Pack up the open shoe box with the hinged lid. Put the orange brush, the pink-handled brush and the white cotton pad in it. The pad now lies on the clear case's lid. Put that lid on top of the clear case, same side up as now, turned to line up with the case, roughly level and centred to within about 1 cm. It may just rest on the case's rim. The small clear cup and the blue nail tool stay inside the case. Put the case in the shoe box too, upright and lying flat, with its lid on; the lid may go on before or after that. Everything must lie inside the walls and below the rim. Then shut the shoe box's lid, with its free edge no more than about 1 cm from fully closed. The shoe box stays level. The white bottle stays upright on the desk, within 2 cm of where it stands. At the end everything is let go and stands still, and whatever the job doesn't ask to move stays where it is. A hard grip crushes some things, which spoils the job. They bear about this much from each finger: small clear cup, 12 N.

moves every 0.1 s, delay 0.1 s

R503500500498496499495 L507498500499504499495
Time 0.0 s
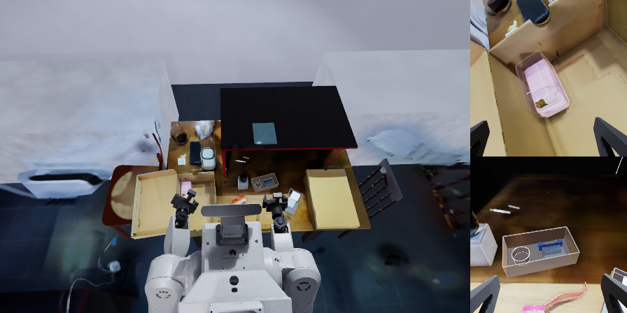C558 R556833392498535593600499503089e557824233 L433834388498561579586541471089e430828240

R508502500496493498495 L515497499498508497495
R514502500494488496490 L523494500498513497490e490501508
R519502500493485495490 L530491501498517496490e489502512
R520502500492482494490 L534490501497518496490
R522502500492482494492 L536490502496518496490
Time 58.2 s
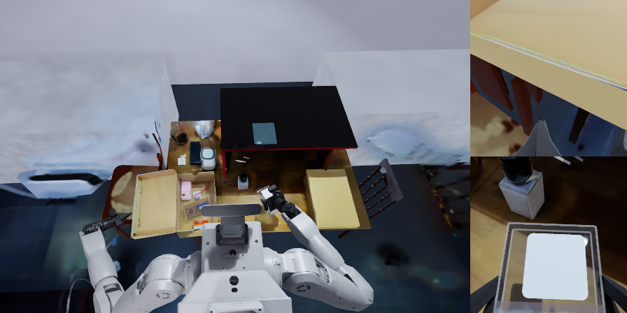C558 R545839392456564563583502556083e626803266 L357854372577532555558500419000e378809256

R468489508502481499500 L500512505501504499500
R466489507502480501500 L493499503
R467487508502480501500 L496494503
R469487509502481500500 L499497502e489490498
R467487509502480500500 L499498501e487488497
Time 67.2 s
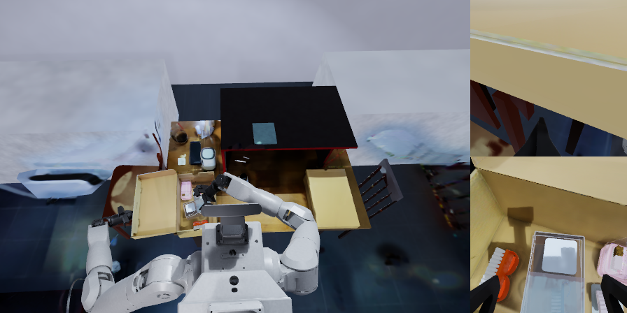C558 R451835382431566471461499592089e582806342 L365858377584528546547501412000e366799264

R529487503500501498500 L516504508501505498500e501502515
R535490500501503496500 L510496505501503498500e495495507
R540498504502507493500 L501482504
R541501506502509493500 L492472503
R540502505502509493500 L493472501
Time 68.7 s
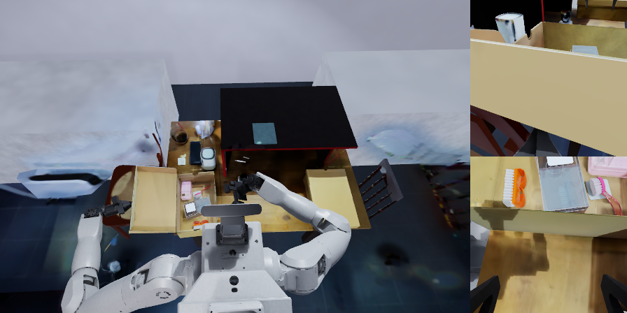C558 R496831385440580492487500599089e617795327 L368827378588524542543501410000e356784257

R523499497500502500500 L510474498
R526499497500502500500 L511476497
R527496496500501502500 L514472497
R522497495 L514476496
R524500497500501501500 L517477497
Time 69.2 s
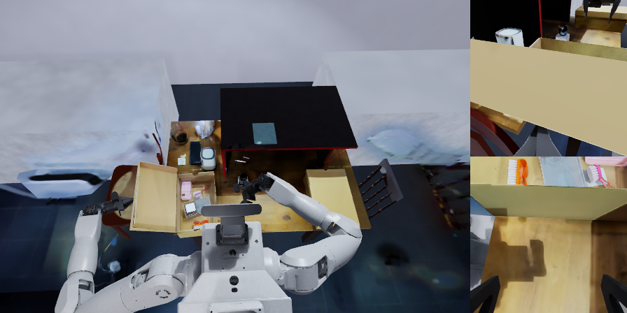C558 R509829384439579493488500599089e626790320 L374813378588523541542501409000e354780253

R523497497500501503500 L520475498
R518497497 L519476498
R511501498 L521477499500501500500
R503501500 L524476500
R498499500 L523478500500501501500
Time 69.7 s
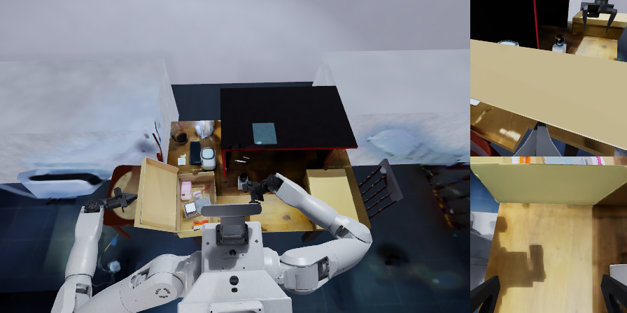C558 R516828383437577493489501599089e632786316 L383802378588523541542501409000e353777250

R498499500 L525480500
L528481501499501501500
L532481501
L534482501
L534484501500501501500
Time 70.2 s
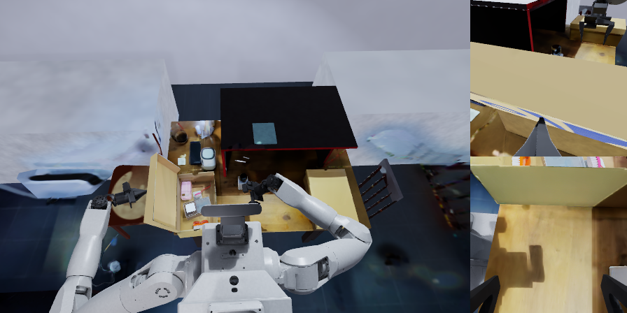C558 R515828383437577493489500599089e631787316 L397792380588525541542501409000e353776250

L535485501500501502500
L536488501e501505507
L537490501499502501500e502507509
L537492502
L536493503500501501500
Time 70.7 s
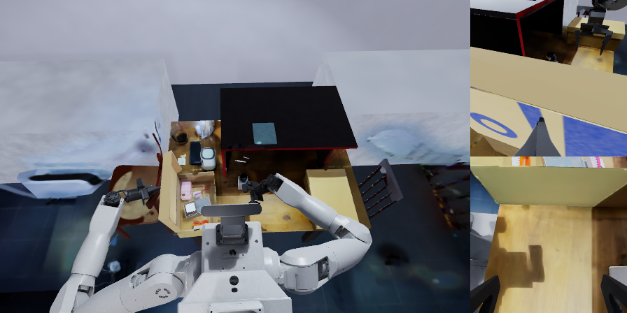C558 R515828383437577493489500599089e631787316 L414788381588527539541500409000e352777252

L536497503
L536498502500501502500
L536501503
L536503503501501502500
L534505503e504510516
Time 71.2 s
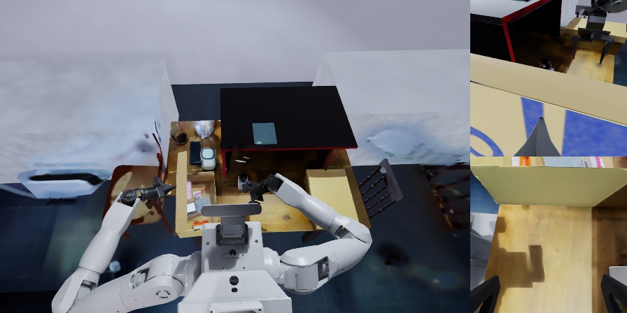C558 R515828383437577493489500599089e631787316 L432790383587529539541500409000e352778258

L533506503500501502500e506514516
L532508504500501502500
L532510504500501502500
L530512505500500504500
L530513505499500506500
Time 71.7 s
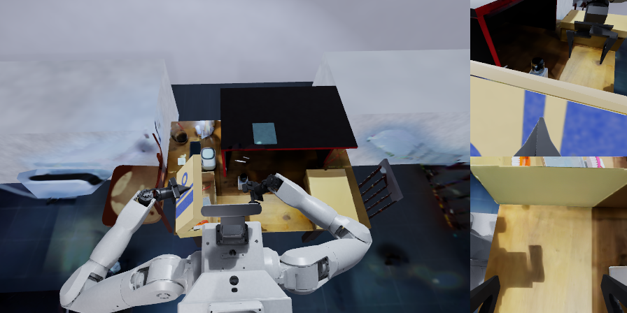C558 R515828383437577493489500599089e631787316 L448798385586534537540500408000e354783266

L528515504499500506500
L527516505499500506500
L525519505499500506500
L524521504498500506500
L521522505498500506500e518522513
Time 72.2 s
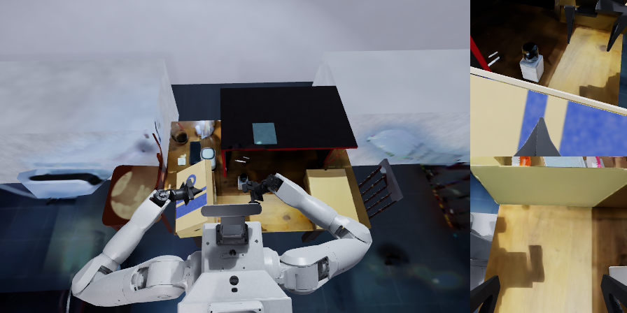C558 R515828383437577493489500599089e631787316 L461809385581546535540500408000e359791274

L520525505498500506500e519522512
L518528505498500505500
L517529503498500506500
L512530505498499507500
L511531504498500506500
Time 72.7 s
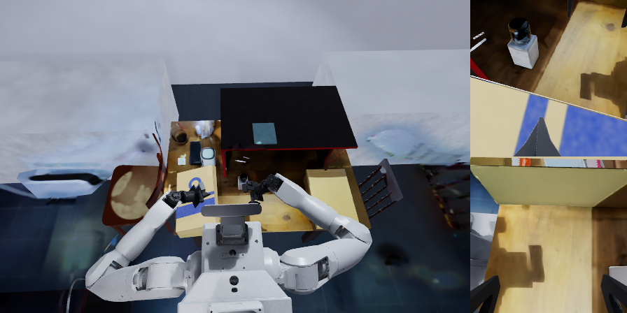C558 R515828383437577493489500599089e631787316 L469825387575557533539501408000e365799279

L507527504498500505500
L504524503498499504500
L503520503498499504500
L503520503499500504500
L502511503
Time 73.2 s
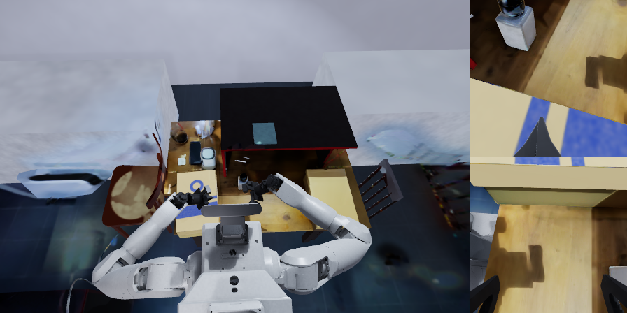C558 R515828383437577493489500599089e631787316 L471837387571563531539501408000e369802282

L501505502
L498493500
L496483499
L495476497499499500540e495495498
L495473497500500500540e493493498
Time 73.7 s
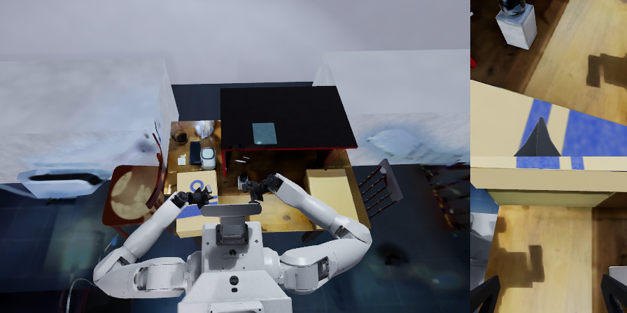C558 R515828383437577493489500599089e631787316 L470832388570564532540502409010e369802283

L495478495500501500540
L497483493499501500540
L498488496499501500537
L498490498500501499522
L498490498500500499507
